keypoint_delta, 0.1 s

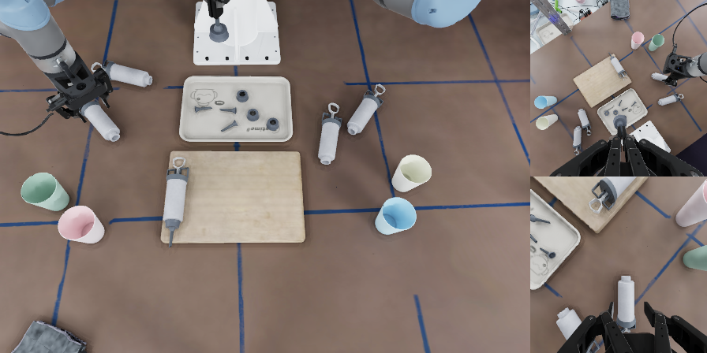R -399 722 499, 0 100 0, -74 -1 -68, 63. L -68 406 490, 0 100 0, -85 0 53, 6. Camera 809, 3 91 41, 100 -4 0

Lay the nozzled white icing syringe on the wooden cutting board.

R500545500498501496505501501 L500500500504500497495500503
